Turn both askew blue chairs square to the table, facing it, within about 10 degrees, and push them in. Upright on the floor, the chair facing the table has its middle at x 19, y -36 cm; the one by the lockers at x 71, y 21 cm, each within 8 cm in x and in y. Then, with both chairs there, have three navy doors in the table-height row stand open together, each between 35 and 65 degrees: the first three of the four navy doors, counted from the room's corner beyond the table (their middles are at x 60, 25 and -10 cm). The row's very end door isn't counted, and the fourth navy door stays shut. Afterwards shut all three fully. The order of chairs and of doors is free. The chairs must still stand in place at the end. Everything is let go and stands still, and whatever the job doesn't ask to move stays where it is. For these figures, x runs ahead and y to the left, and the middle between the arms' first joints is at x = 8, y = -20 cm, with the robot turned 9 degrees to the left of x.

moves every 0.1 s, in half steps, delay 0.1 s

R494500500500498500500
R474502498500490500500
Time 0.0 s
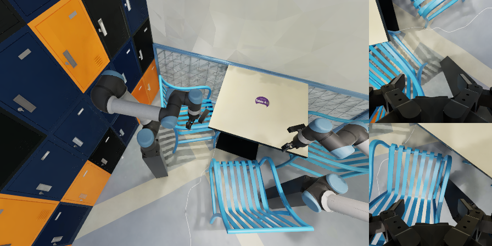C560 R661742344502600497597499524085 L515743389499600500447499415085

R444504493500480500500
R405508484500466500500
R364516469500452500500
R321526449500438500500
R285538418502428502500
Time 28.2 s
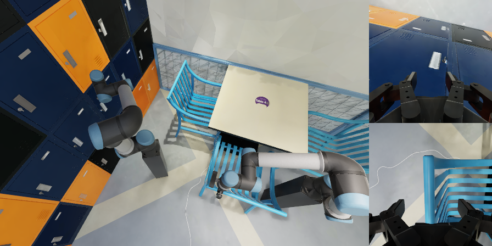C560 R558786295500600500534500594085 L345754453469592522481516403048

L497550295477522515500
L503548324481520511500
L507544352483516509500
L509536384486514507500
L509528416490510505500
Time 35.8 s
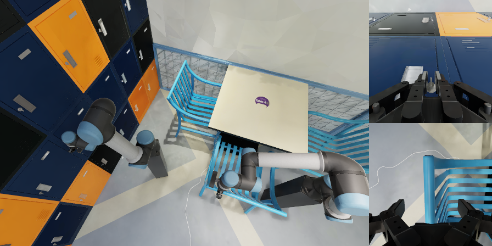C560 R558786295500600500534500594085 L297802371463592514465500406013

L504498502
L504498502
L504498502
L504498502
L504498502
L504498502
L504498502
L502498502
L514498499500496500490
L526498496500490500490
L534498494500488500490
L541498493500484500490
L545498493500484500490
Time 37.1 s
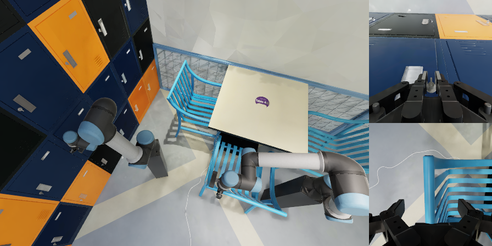C560 R558786295500600500534500594085 L299802371463592512468500405013

L545498493500484500490
L547498493500482500490
L548498495500482500490
L546498495500482500490
L548498495500482500490
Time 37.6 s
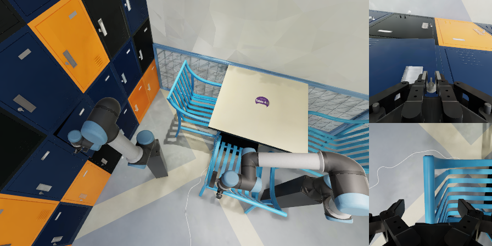C560 R558786295500600500534500594085 L305802369462592508477500403013

L548498497500482500490
L546498497500484500490
L548498499500484500490
L548498499500482502490
L546498501502484502490
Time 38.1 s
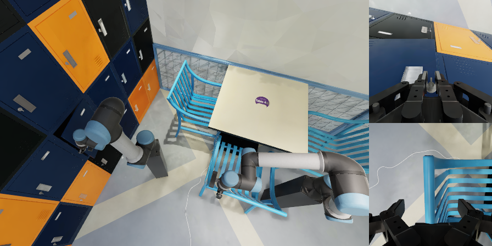C560 R558786295500600500534500594085 L312802369462592505487499401013

L548500501502482502490
L548500503502482500490
L548500503500484500490
L548500503500482500490
L550500505500482500490
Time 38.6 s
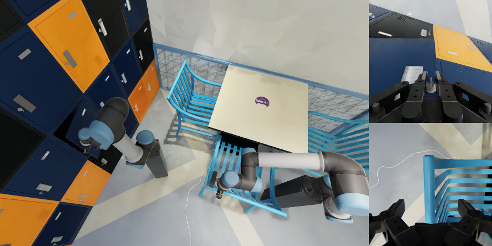C560 R558786295500600500534500594085 L319802368461592501496500400013

L548500505500484500490
L548500507500484500490
L550500507500482500490
L548500507500484500490
L548500509502482500490
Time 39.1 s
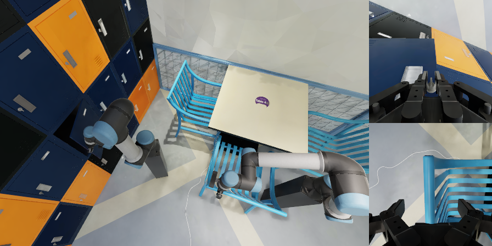C560 R558786295500600500534500594085 L326802369461592497505499400013

L550500509502482500490
L547500511502484500490
L547500511500484500490
L547500513500482500490
L545500513500484500490
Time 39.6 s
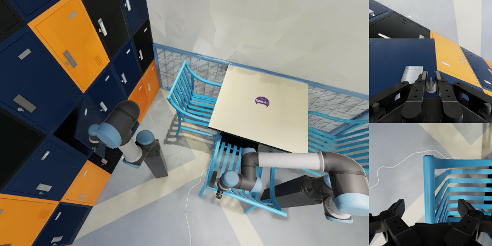C560 R558786295500600500534500594085 L333802370461592494515500401013

L547500513500482500490
L547500515500482500490
L545500515500484500490
L545500517502482500490
L545500517502482500490
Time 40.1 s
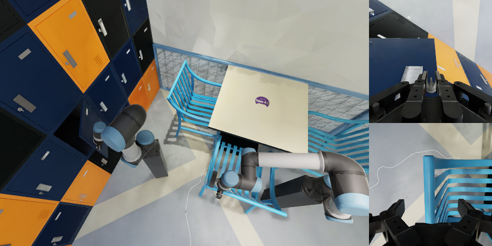C560 R558786295500600500534500594085 L340802372462592490524499403013

L543500517502484500490
L545500519500484500490
L545500519500484500490
L543502519500484500490
L533502514500488500514
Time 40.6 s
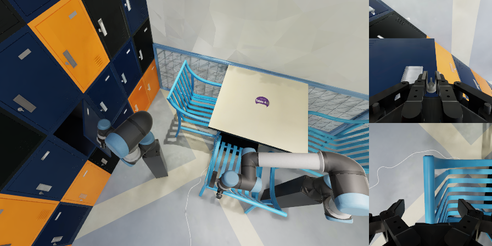C560 R558786295500600500534500594085 L346802374463592487533499406013

L521502511500492500513
L514500507500496500513
L508500504500498498513
L504500502500498498505
L504502500
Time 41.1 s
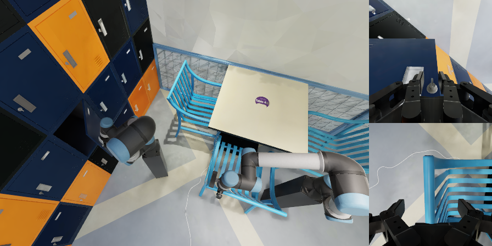C560 R558786295500600500534500594085 L349802376463592485537499407026

hold
hold
hold
hold
hold
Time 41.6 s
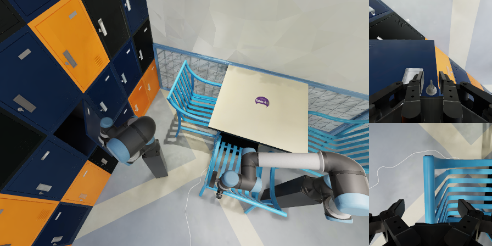C560 R558786295500600500534500594085 L350802376464592485537499407026

hold
L521456509500500502514
L547414519500500502514
L545418517500500500514
L537434512500500500514
L524460505
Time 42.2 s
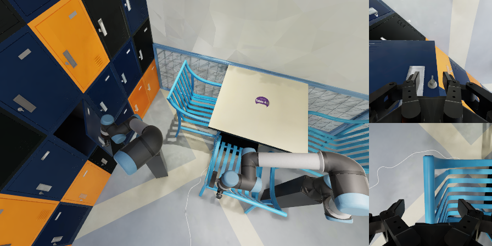C560 R558786295500600500534500594085 L353795378464592485537499407039

L512480501
L506490500
L502496500
hold
hold
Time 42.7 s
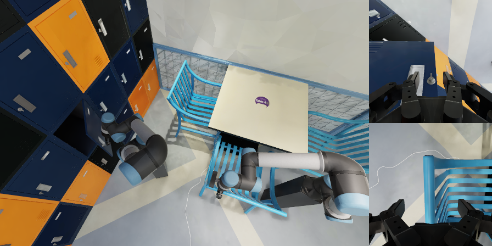C560 R558786295500600500534500594085 L356792378464592485537499407040

hold
hold
L495500510502504502500
L480494533502512502500
L461486572502524504500
L438480618502538506500
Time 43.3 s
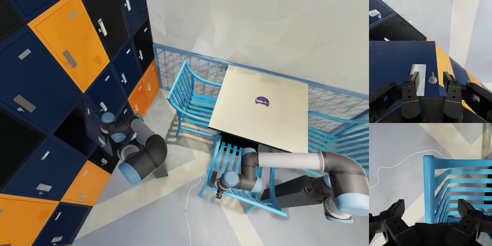C560 R558786295500600500534500594085 L355791380463592486536500407040

L419476669501550508500
L407480713501562510500
L402492748501570512500
L425498700499556510500
L431512714499558512500
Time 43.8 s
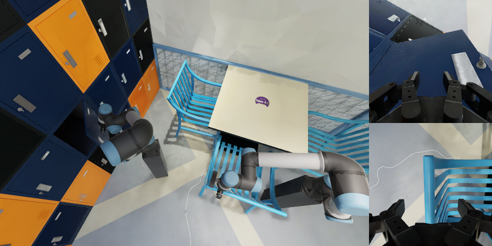C560 R558786295500600500534500594085 L343788405457590497511502401040

L440526719499560514500
L446538729499562516500
L454548724499560516500
L468550696499552514500
L479544649499540512500
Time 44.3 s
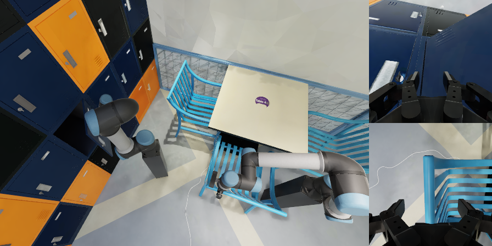C560 R558786295500600500534500594085 L333791437452587511480501402040

L488532597500526508500
L494520558500516504500
L498512530500508502500
L499506514
L500504506
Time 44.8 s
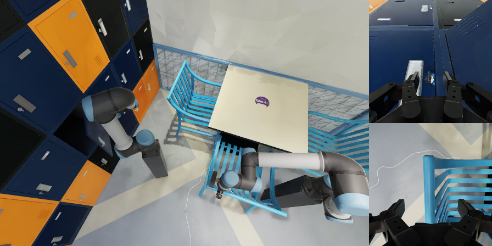C560 R558786295500600500534500594085 L331795452450585518466500406040

L502504502
L502502502
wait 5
L496506500
L492512501
L490514501
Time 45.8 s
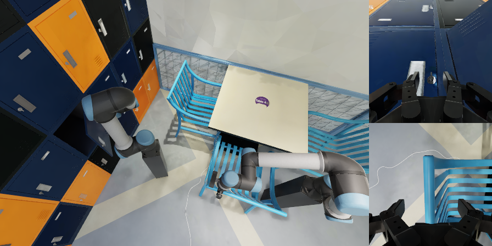C560 R558786295500600500534500594085 L331796453450585518466500406040

L488516503500500500488
L486516503500500500488
L486516503500500500488
L486514503
L488514503
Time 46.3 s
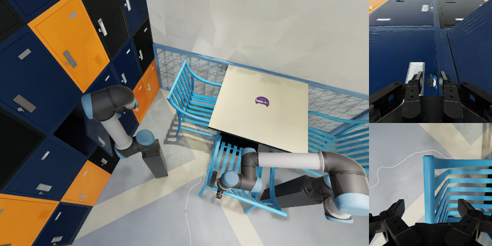C560 R558786295500600500534500594085 L330798454450585518466500406028

L488512503
L488512503
L490510503
L492508501
L492508501500500500495
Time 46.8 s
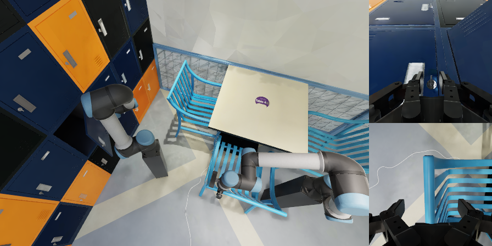C560 R558786295500600500534500594085 L329800454450585518466500406028

L492508501500500500495
L492506501500500500495
L492506501
L494506502
L494506502
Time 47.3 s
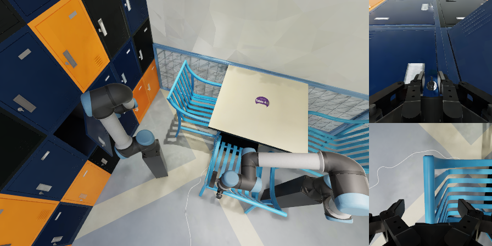C560 R558786295500600500534500594085 L328801454451585518465499406023

L494506502
L494506502
L492506501
L492506501
L494504500
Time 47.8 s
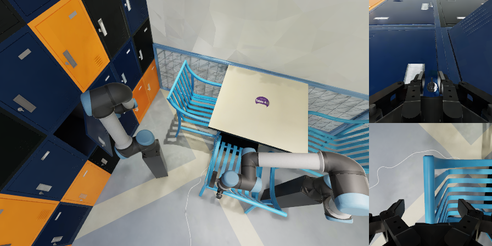C560 R558786295500600500534500594085 L327802455451585518465499406023

L494502500502500502491
L496502500502500502491
L496502500502500502487
L498502498500500500487
L500500494500500500491
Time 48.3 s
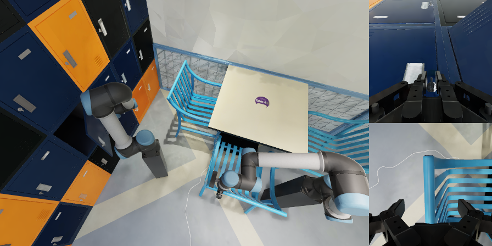C560 R558786295500600500534500594085 L326803455450585518466500406015

L500498492500500500492
L500498492500500500489
L500500492500500500489
L500500494500500500487
L500500494
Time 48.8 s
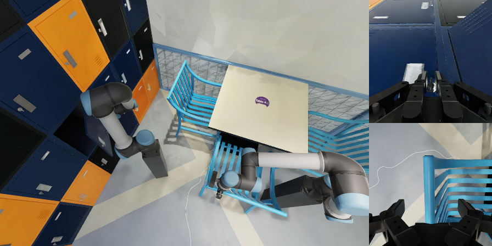C560 R558786295500600500534500594085 L327803455450585518465500406013

L498500494
L498500494
L498500494
L498500494
L498500494
L498500494
L498500494
L498500494
L511500491500494500490
L523500487500490500490
L531500486500486500490
L539500484498484500490
L543500485498482500490
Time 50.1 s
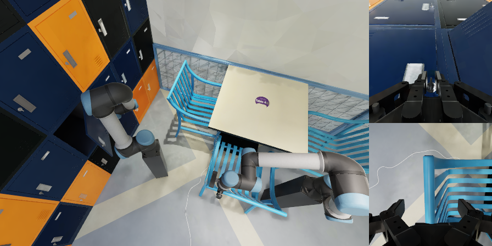C560 R558786295500600500534500594085 L328803454450585518467501406013

L543500485498482500490
L545500487498480500490
L545500487498480502490
L545500489498482502490
L545500489500482502490
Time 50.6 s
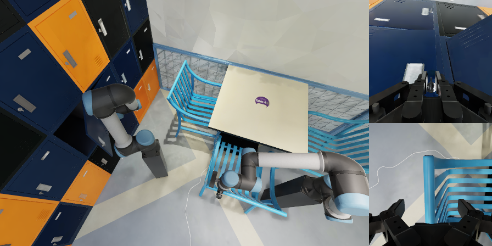C560 R558786295500600500534500594085 L335803453449585512477500403013

L547500489500482500490
L545500491500482500490
L547500491500482500490
L547500493498482500490
L547500493498482500490
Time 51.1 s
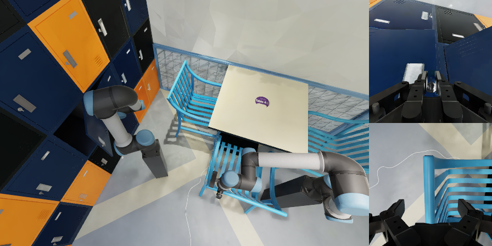C560 R558786295500600500534500594085 L342803452447585508486500401013

L546500495498482500490
L548500495498480500490
L546500497500482500490
L546500497500482500490
L548500499500482500490
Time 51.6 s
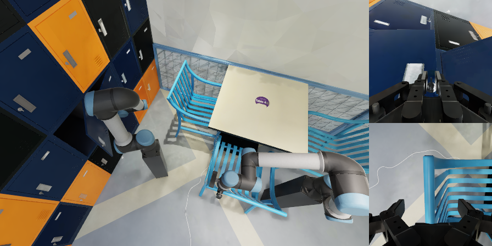C560 R558786295500600500534500594085 L349803451447585502496500400013

L546500499500482500490
L548500501498482500490
L548500501498482500490
L546500503498482500490
L546500505500482500490
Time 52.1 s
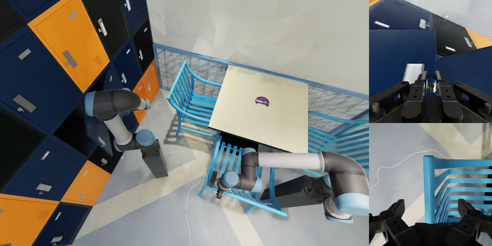C560 R558786295500600500534500594085 L356803452447585497505500400013

L546500505500482500490
L546500505500482500490
L546500507500482500490
L548500509498482500490
L546500509498482500490
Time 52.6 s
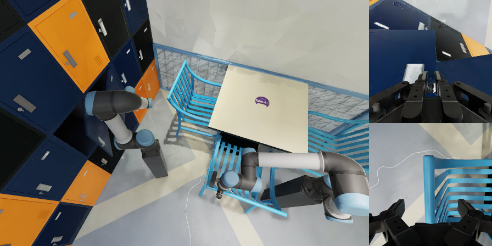C560 R558786295500600500534500594085 L362803453448585492515500401012

L546500509498482500490
L547500511500480500490
L545500511500482500490
L545500513500482500490
L547500515500482500490
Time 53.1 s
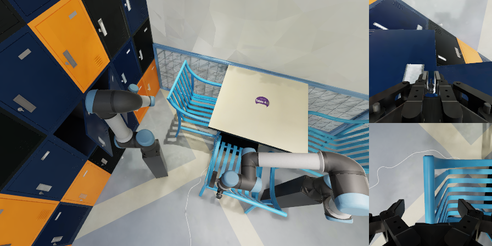C560 R558786295500600500534500594085 L369803454449585487524500403011

L545500515500482500490
L545500517500482500490
L545500517498482500490
L543500517498482500490
L533500514498486500515
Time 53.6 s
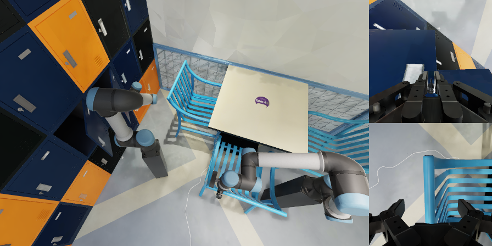C560 R558786295500600500534500594085 L375803457450585482533500406011

L523500509500490500515
L514500505500494500515
L508500502500498500515
L504500502500500500506
hold
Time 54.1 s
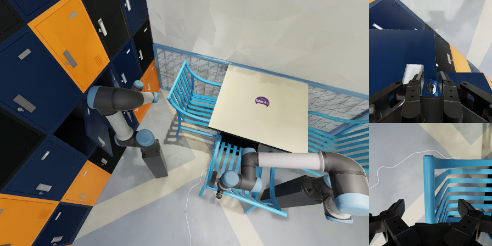C560 R558786295500600500534500594085 L379803458451585480538500407026

hold
hold
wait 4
L523458509500500500514
L549416519500500500514
L547418519500500500514
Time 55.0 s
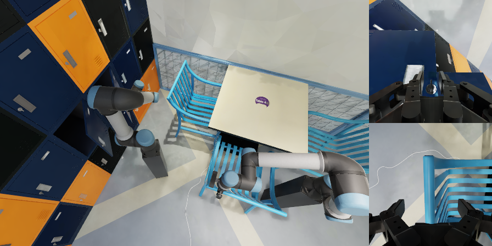C560 R558786295500600500534500594085 L380802458451585480537500407026

L537432514500500500513
L523456509
L512476505
L506486502
L502492502
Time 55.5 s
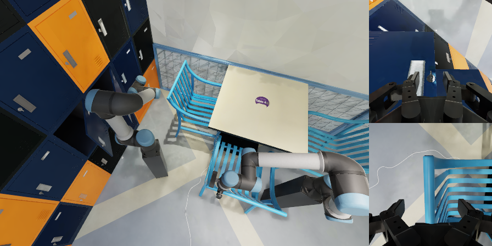C560 R558786295500600500534500594085 L385793460451584479537499407040

L502496500
hold
hold
hold
hold
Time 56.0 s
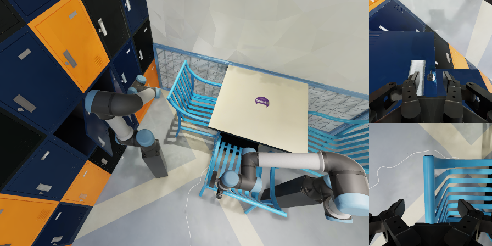C560 R558786295500600500534500594085 L385792461451585480537500407040

hold
L498502506
L496500528500506498500
L492500560500514494500
L488498599500526492500
L481496639501536490500
L471498673501546490500
L461500700503552490500
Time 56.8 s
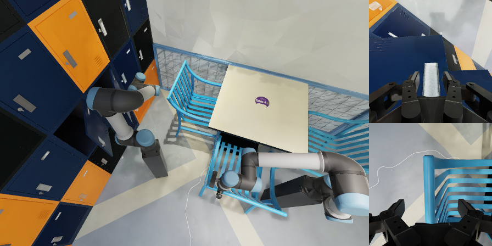C560 R558786295500600500534500594085 L384792471452586485529499404040

L450502719502558494500
L437506731502562496500
L425510732504564500500
L418514725504564504500
L413518709503560508500
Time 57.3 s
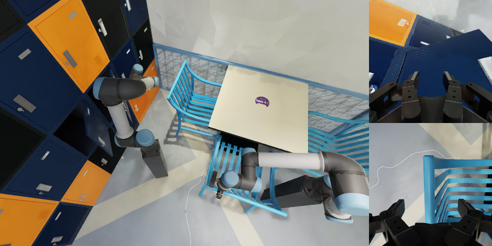C560 R558786295500600500534500594085 L377792503453588500499500400040

L412520689501556510500
L416520661501548512500
L426518630499540512500
L442516593499528510500
L460512560500518506500
